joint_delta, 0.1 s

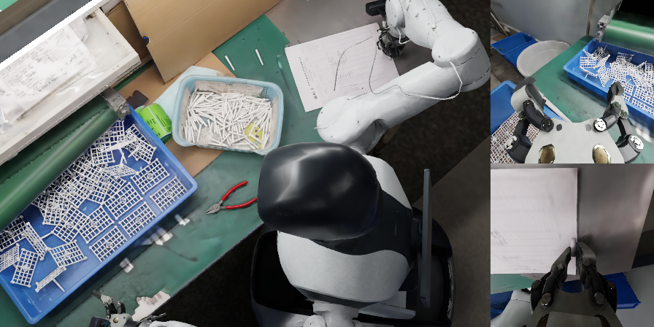R joints -21 65 -24 -102 25 0 50, -147 -614 15, 0 -1 -100, -92 -40 0, 8. L joints 70 -84 -94 -118 76 -5 -53, 562 250 203, 96 -13 -24, -13 -99 3, 120. Camera 183 245 1694, 3 -27 -96, -99 -11 0

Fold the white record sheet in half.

R454500534433482601486492
